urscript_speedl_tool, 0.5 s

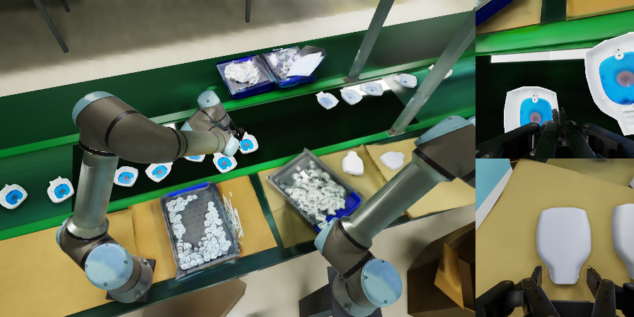R 816 1020 604, -37 90 -24, -61 -4 80, 62. L 11 1043 745, 38 92 -3, -89 35 -30, 2. Camera 1065, 1 84 54, 100 -1 0

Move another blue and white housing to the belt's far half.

speedl(in_tool([0.065, 0.005, -0.132, 0.00, 0.00, 0.00]), a=5) # right
rq_move(67) # right
speedl(in_tool([-0.080, -0.040, -0.091, 0.00, 0.00, 0.00]), a=5) # left
rq_move(255) # left
